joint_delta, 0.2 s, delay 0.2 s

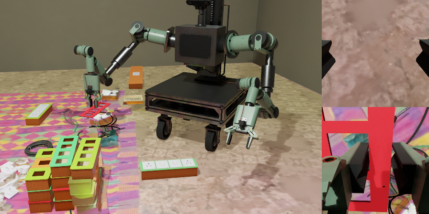R joints 129 -67 -69 -94 22 140 -14, 532 -482 298, 0 0 -100, 24 -97 0, 23. L joints 68 89 -88 -113 2 89 -19, 663 451 309, 71 0 -70, -2 -100 -2, 75. Torso joints 12. Base. Camera 1912 765 948, -82 -46 -34, -49 87 0

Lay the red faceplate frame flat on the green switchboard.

R584426378541512484433495 L383529560513494702456489 B500500502
